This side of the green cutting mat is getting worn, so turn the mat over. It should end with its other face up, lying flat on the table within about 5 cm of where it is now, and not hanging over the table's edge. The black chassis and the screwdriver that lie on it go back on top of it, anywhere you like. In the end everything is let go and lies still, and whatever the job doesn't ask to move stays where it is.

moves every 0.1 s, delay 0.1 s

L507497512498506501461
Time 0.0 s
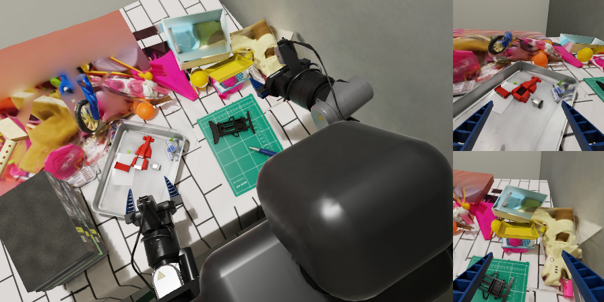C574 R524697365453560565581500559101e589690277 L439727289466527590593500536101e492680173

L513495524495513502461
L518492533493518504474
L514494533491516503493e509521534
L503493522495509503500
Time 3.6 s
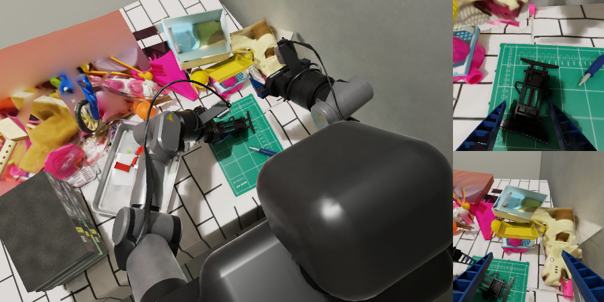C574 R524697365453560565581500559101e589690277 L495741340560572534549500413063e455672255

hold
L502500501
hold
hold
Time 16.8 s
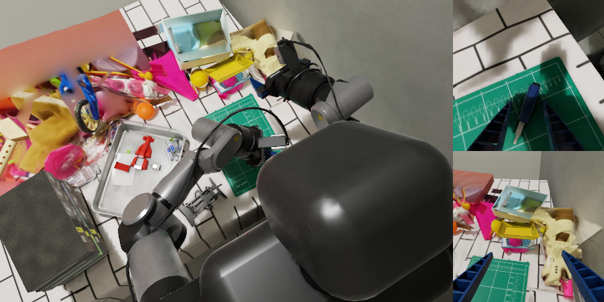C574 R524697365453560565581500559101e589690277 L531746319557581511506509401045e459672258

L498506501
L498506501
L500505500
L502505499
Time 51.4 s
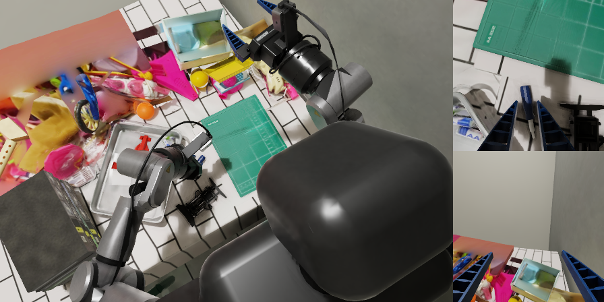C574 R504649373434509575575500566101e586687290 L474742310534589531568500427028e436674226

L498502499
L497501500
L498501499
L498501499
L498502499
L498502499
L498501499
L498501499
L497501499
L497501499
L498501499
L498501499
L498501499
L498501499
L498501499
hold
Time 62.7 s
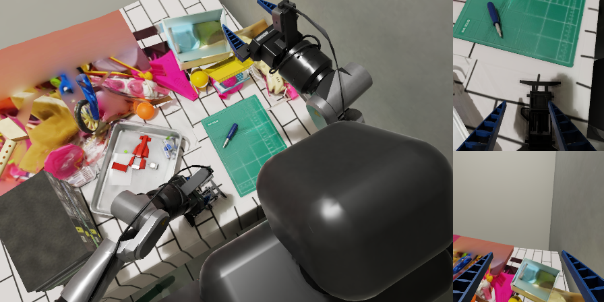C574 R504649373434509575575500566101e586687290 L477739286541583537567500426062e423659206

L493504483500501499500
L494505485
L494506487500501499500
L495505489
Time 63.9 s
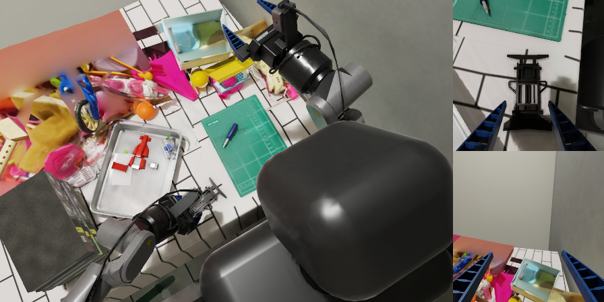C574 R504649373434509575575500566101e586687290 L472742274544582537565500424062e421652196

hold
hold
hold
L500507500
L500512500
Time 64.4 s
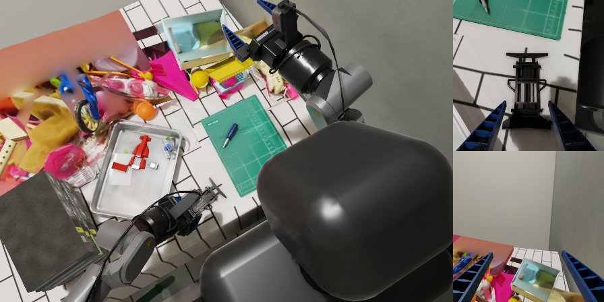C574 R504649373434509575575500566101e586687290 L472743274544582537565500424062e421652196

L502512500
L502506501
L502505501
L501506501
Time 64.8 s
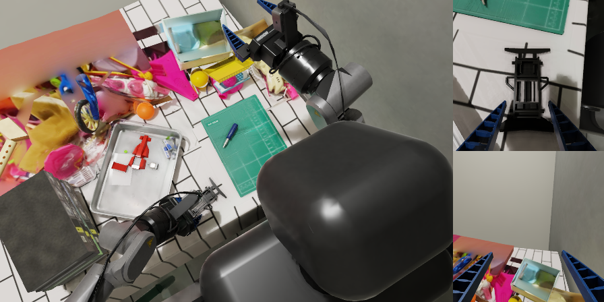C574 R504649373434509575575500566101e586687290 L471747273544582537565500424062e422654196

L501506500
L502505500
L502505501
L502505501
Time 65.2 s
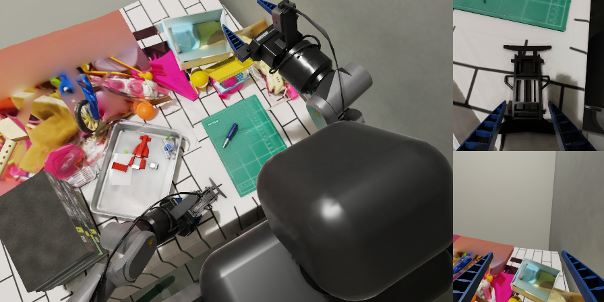C574 R504649373434509575575500566101e586687290 L471749273544582537565500424062e423655196

L502505501
L502503501
hold
hold
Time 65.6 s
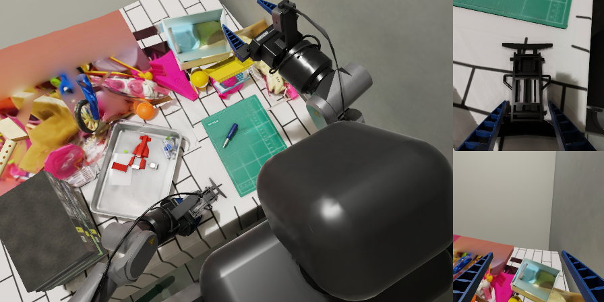C574 R504649373434509575575500566101e586687290 L471751273544582537565500424062e423656197

hold
hold
hold
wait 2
L500500500500501500460
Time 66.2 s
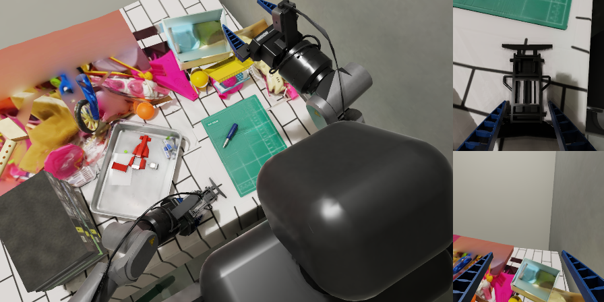C574 R504649373434509575575500566101e586687290 L472751274544582537565500424062e423656197

L500500500500501500460
L500500501500500500460
L500499501500500500460
L499499501500500500460
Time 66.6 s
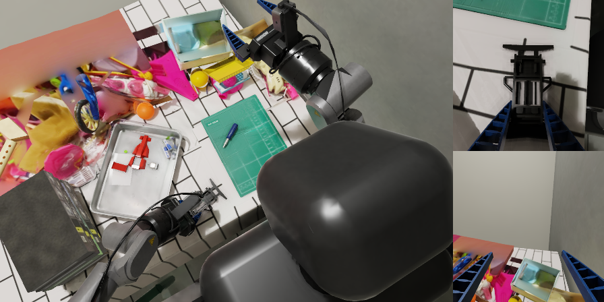C574 R504649373434509575575500566101e586687290 L472751273544582537565500424042e423656197

L499499500500500500460
L499500500500500501460
L499500501500500501460
hold
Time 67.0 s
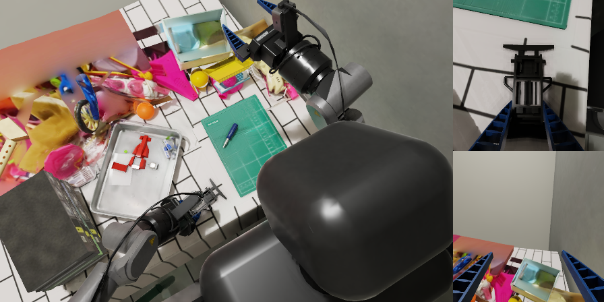C574 R504649373434509575575500566101e586687290 L472751274544582537565500424042e423656197

hold
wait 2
L500481501
L501463501
L510467513
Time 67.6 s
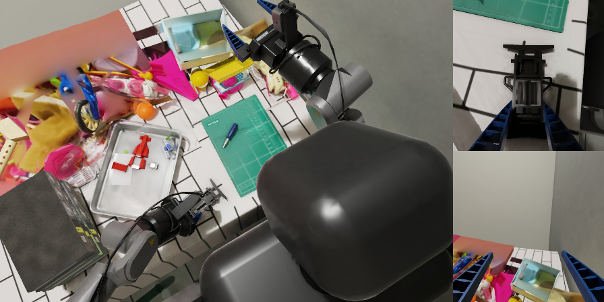C574 R504649373434509575575500566101e586687290 L472746273544582536565499424042e422655197

L520480521
L525485524
L525491525
L527497526
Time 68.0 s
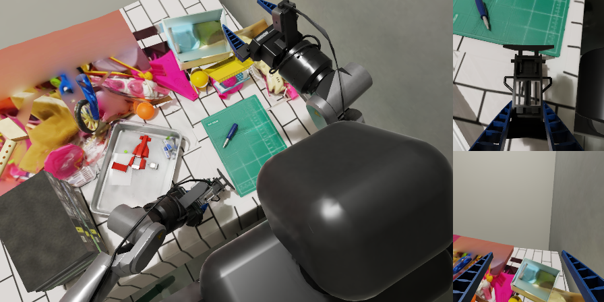C574 R504649373434509575575500566101e586687290 L479738281543582536565499424042e422657201

L529499526
L517500515
L517500516e512517514
L521502520
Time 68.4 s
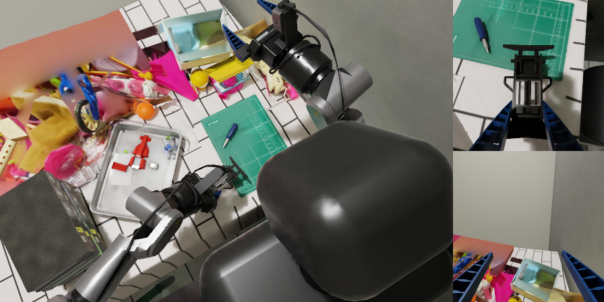C574 R504649373434509575575500566101e586687290 L488738289544582537564500424042e426665210

L529498527
L516499516
L517500516
L521502521
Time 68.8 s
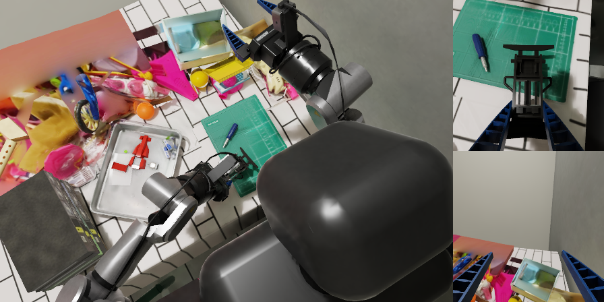C574 R504649373434509575575500566101e586687290 L496738297544582537565500424042e432671218

L529500526
L517500515
L517503515
L519507519
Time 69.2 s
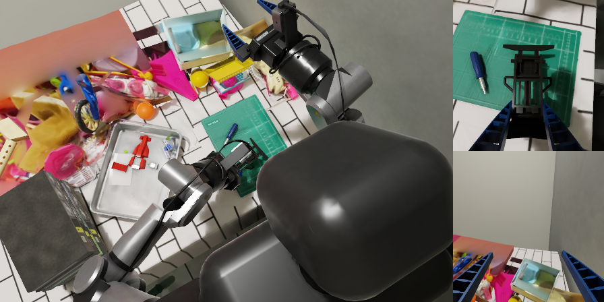C574 R504649373434509575575500566101e586687290 L505739305544582537565500424042e438675227

L523505520
L516504514
L509509508e513507505
L503513504e510507499
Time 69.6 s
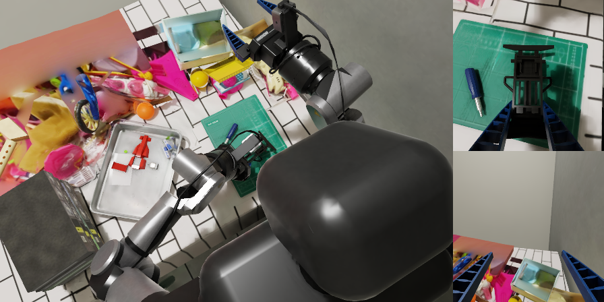C574 R504649373434509575575500566101e586687290 L512742312544582537564500423042e444678234

L501514501
L501511501
L502509500
L501507500
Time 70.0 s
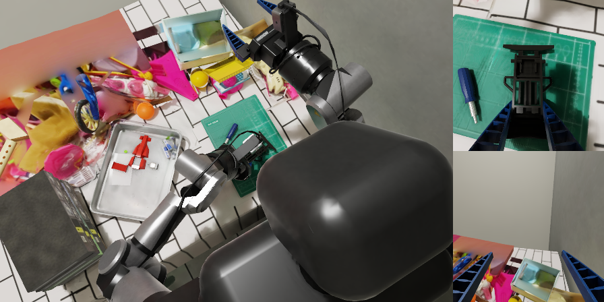C574 R504649373434509575575500566101e586687290 L512746313544582537565500424042e447680234

L501506500
L501506500
L501506500
L501506500
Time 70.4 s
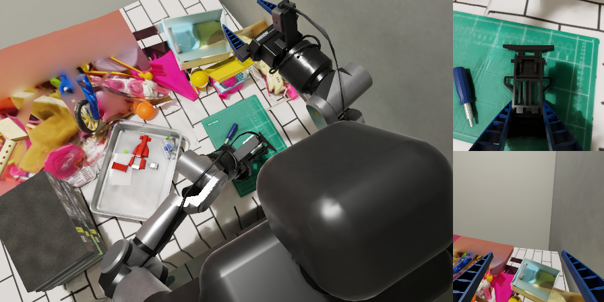C574 R504649373434509575575500566101e586687290 L513749313544582537565500424042e448680234

L501505500
L501502499
hold
hold
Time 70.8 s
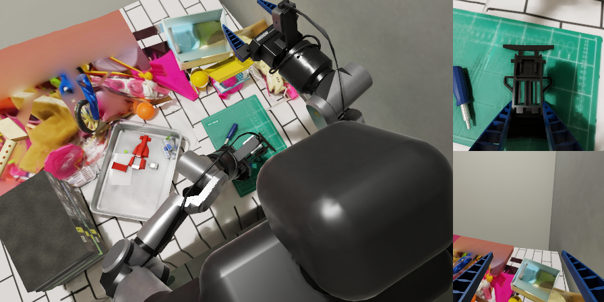C574 R504649373434509575575500566101e586687290 L513750313544582537565500424042e448681234

hold
L501500500500500499525
L500500500500500500525
L499501500500500500522
L499501500500500500505
hold
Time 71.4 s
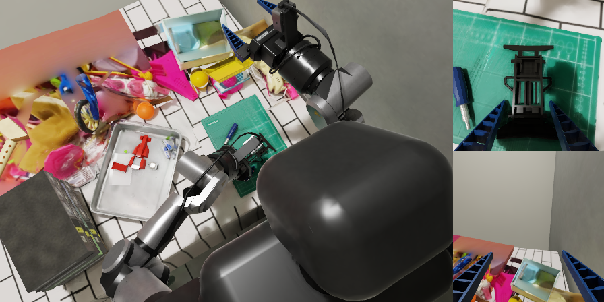C574 R504649373434509575575500566101e586687290 L513750313544582537564500424065e448681234

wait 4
L498485498
L496469497
L493455497
L490452495
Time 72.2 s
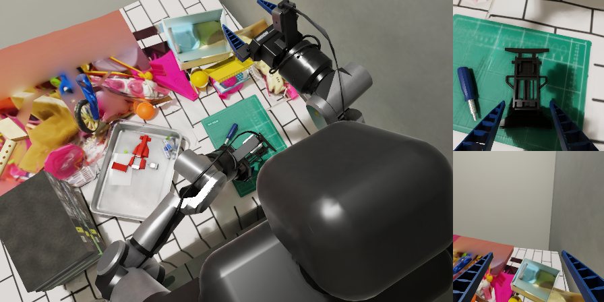C574 R504649373434509575575500566101e586687290 L512742311544582536565499424066e445679233

L490455495
L491459495
L494476498
L498491501
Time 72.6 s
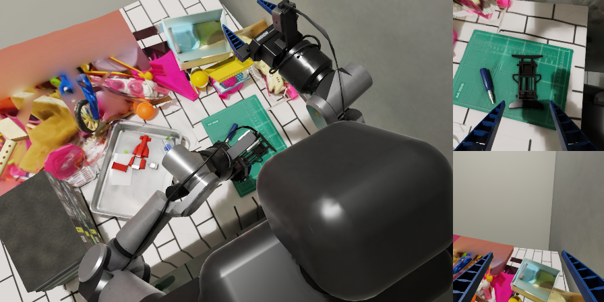C574 R504649373434509575575500566101e586687290 L508726308544582537564499424066e439674233

hold
hold
L500498501
L500498501
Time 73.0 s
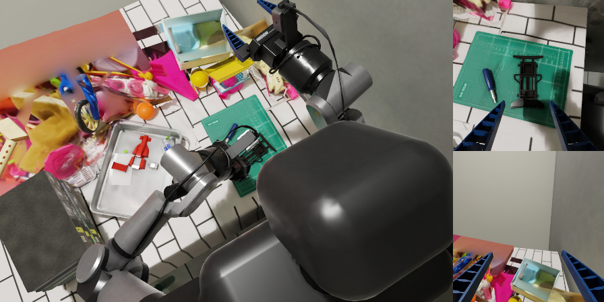C574 R504649373434509575575500566101e586687290 L508725308544582537564500424066e438674233

hold
hold
hold
hold
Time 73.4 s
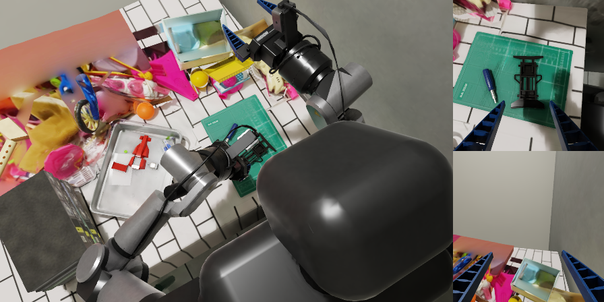C574 R504649373434509575575500566101e586687290 L508725309544582537564500424066e438674233

hold
hold
hold
hold
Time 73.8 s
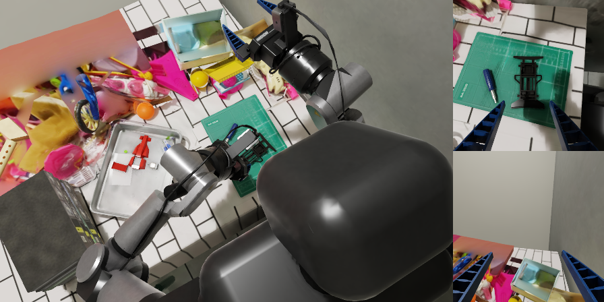C574 R504649373434509575575500566101e586687290 L508725309544582537564500424066e438674233

done
